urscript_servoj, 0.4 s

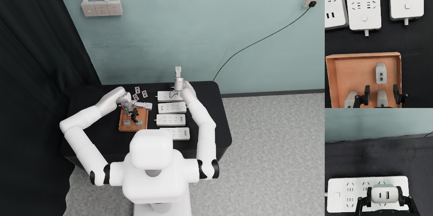R joints 71 12 -60 -42 94 51 -43, 685 -175 101, 52 -2 -86, -6 -100 -2, 48. L joints -94 39 106 -88 -28 38 -63, 444 125 117, -1 -21 -98, -100 8 -1, 47. Camera -197 -34 1317, 51 -2 -86, -5 -100 -1
servoj([1.2329, 0.2100, -1.0498, -0.7323, 1.6408, 0.8823, -0.7503]) # right
rq_move(82) # right
servoj([-1.6418, 0.6843, 1.8433, -1.5296, -0.4856, 0.6622, -1.0982]) # left
rq_move(84) # left

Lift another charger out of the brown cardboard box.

servoj([1.2290, 0.2076, -1.0544, -0.7258, 1.6358, 0.8775, -0.7412]) # right
rq_move(245) # right
servoj([-1.6480, 0.6827, 1.8542, -1.5294, -0.4983, 0.6591, -1.0914]) # left
rq_move(80) # left
